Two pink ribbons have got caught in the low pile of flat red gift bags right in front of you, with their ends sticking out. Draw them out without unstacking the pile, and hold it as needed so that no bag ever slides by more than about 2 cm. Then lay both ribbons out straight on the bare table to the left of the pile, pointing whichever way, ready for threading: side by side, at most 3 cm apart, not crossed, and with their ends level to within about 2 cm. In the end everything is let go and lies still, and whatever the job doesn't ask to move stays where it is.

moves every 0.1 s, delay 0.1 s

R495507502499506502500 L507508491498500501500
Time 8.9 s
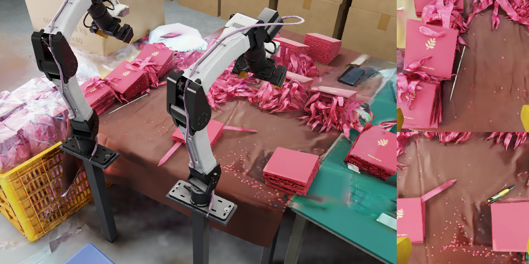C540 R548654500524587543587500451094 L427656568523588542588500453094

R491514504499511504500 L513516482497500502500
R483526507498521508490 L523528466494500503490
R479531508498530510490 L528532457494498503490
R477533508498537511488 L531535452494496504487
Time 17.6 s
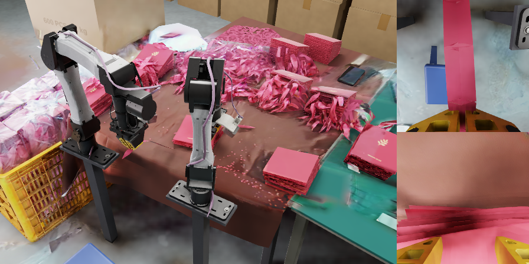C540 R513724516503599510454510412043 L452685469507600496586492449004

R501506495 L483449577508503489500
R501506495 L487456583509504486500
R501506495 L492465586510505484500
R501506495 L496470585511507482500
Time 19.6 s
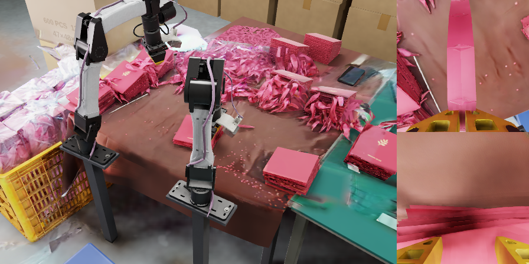C540 R513724516504599510454510412043 L461680566507600507548503412004

R501506494 L498488502503500498500
R501506495 L498490501503499498500
R501506495 L498494500
R501506494 L498496499
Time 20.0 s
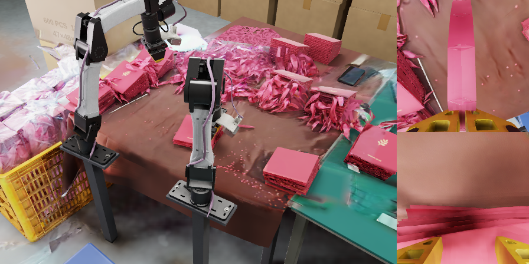C540 R513724516504599510454511412043 L461677567508599509548504412004

R501506494 L499497499
R501506494
R501506494
R501506494
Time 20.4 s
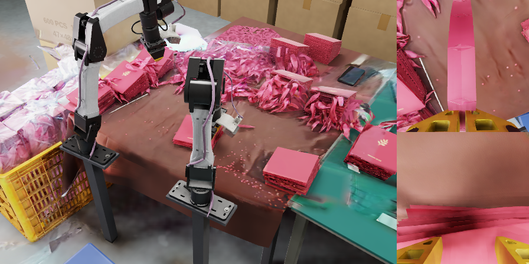C540 R513724516504599510454511412043 L461676567509599510548505412004

R501506494
R501506494
R501506494
R501506494497500500500
R501506494
R501506494497500500500
R501506494497500500500
R501506494497500500500
R501506494497500500500
R500506494497500500500
R501498494497500500500 L496512498498501501500
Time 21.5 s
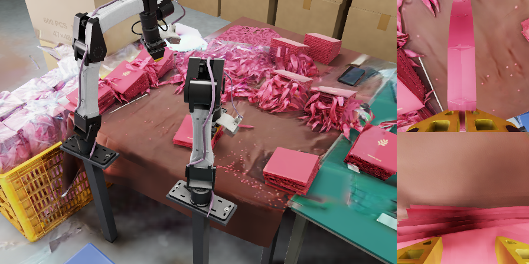C540 R513724516504599510454511412043 L461677567509599510548504413004

R501490494497500500500 L492524495497501503500
R502477495497500500500 L478529487492501506500
R504463497497500500500 L468526483490501508500
R512461506497493500500 L459529478494501505500
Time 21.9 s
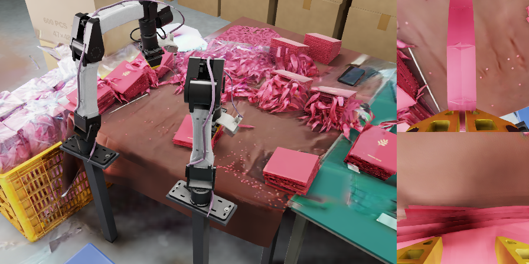C540 R513720515503600506454507411043 L453687562501600501550500413004

R520462515499486500500 L453536473497502503500
R528473520498480500500 L453547472500503500500
R530484520496475500500 L459554479502504498500
R530489522496472500500 L470558489504504498500
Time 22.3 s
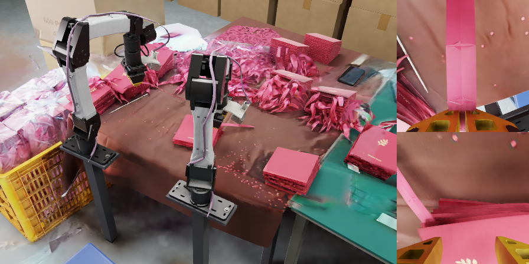C540 R521714521503600506465506406043 L436701551497600496552498414004

R531487524497471501500 L478557495504505497500
R532485526498470501500 L486552502505505497500
R532485527498470501500 L490549504506504497500
R530486523498471501500 L496539507506504497500
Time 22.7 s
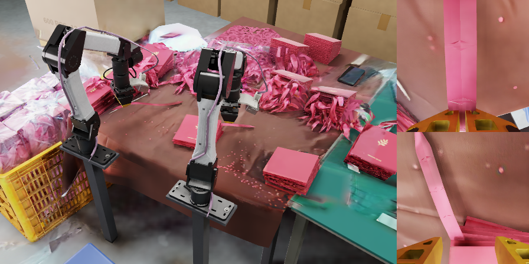C540 R532714530501600502490502401043 L427719547497600496551498414004

R527487521498472501500 L498530508505504497500
R522487515498476501495 L500522509504504497500
R518487512498480501495 L500522507503503498500
R511488506499486501500 L500517503500503499500
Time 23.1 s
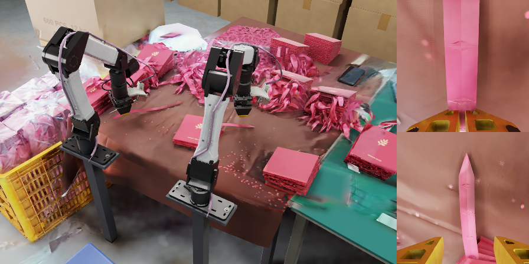C540 R540713537500600500512500401038 L426727548500600501550501413004

R506488502500491500500 L501511501
R503489499500495500500 L501506501
R502489500 L501504500
R503489502 L500504498498502501500
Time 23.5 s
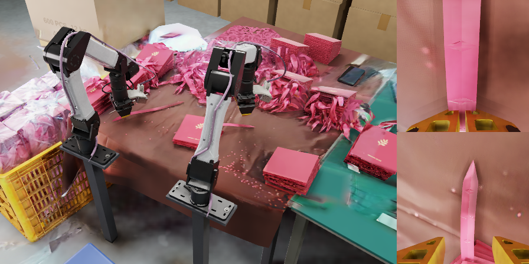C540 R541713537499600498519498402038 L426729548500600502549502413004

R504489502 L499504498497502501500
R503490503 L499504498497502501500
R502493501 L500502498
R501496500
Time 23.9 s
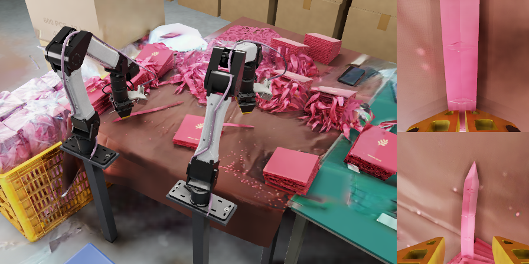C540 R541711537499600499520499402038 L426730548499600500548500412004

R501497500
R501497501 L501499502
R501497501 L501499502
R500497501 L501499502
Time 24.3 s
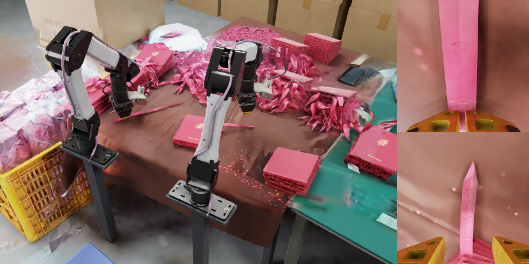C540 R542711537499600499520499402038 L426730548499600500548500412004

R500498501 L501499502
R500498501 L501499502
R500498501
R500498501
R500498501
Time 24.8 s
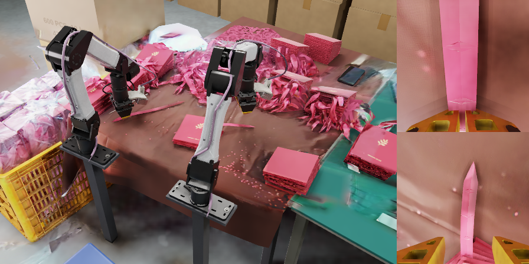C540 R542711537499600499520499402038 L426730548499600500548500412004

R500498501
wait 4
L500500499500500500519
L500500499500500500519
L500500499500500500513
hold
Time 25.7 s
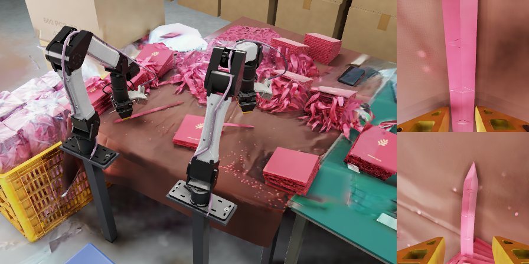C540 R542711537499600499520499402038 L426730548499600500548500412021

hold
hold
L500485499500500500507
L500469500500500500507
L514454493501496500512
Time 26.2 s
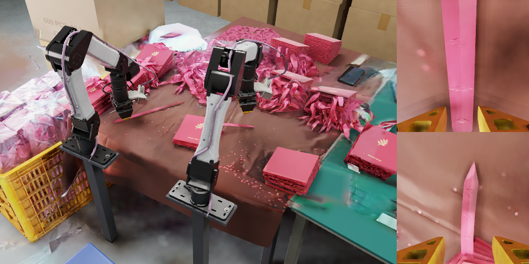C540 R542711537499600499520499402038 L426728548499600499548500412028

L526446484501492500509
L544462467498486501506
L552479456496480502500
L556493452495474502500
